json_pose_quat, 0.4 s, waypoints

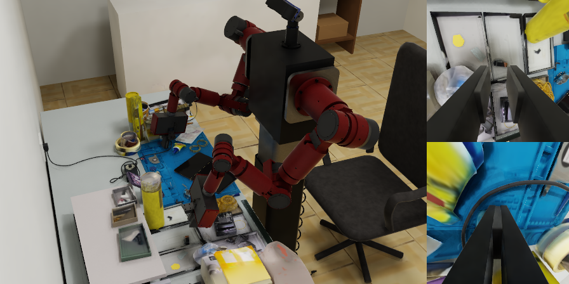R 403 -306 21, 24 5 -97, 96 17 24, 0. L 471 296 124, 27 -23 -94, -13 -97 20, 18. Camera 834 1470 1276, -29 -77 -56, -94 35 0
{"right": {"position": [0.403, -0.306, 0.021], "rotation": [0.076, 0.639, 0.760, 0.094], "gripper": 0.000}, "left": {"position": [0.471, 0.296, 0.124], "rotation": [0.108, 0.982, -0.050, 0.144], "gripper": 0.018}}

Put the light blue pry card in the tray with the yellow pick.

{"right": {"position": [0.415, -0.300, 0.021], "rotation": [0.076, 0.639, 0.759, 0.095]}, "left": {"position": [0.471, 0.296, 0.123], "rotation": [0.110, 0.982, -0.050, 0.142]}}
